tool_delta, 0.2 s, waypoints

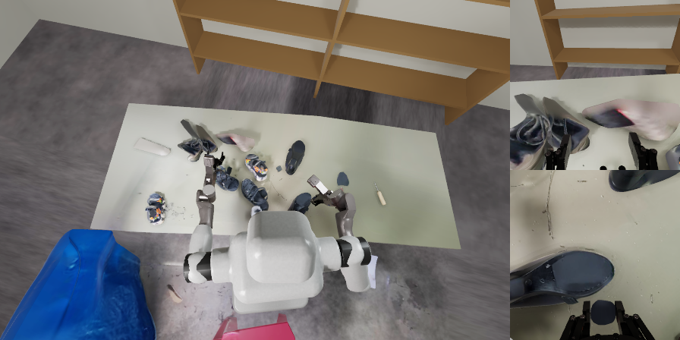R 307 1314 323, -23 94 26, 77 1 64, 30. L -239 1239 560, 5 28 96, 100 4 -7, 70. Camera 1435, -1 94 35, 100 2 0

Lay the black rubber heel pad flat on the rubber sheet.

R498526504499501502493
